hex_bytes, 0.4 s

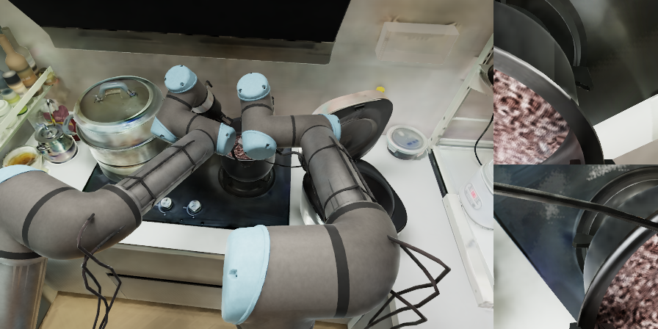R 75 766 699, 20 95 24, -76 0 65, 14. L -74 775 827, 32 87 38, -77 0 64, 15. Camera 929, 0 77 64, 100 0 0

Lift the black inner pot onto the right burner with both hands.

80E802833800800800FFF81B801832800800800FFE
